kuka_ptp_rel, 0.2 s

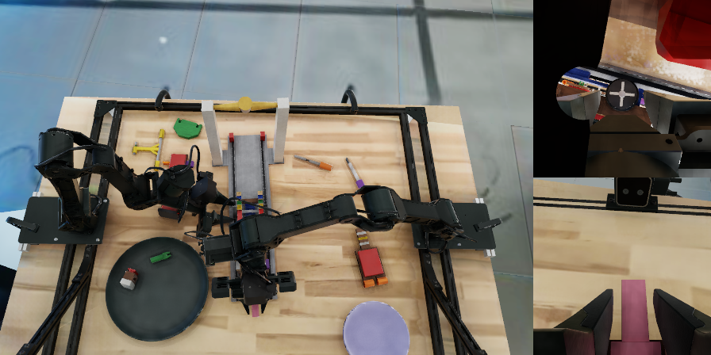R joints 11 141 120 -61 -44 -82, -215 7 73, -71 -6 -71, -8 100 -1, 27. L joints 18 106 21 55 14 -9, 34 83 32, -7 -87 -49, 96 7 -27, 49. Camera -307 -1 1037, 40 -1 -92, 1 -100 2

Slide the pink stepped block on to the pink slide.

R: GRIP(27.9)
L: GRIP(51.4)
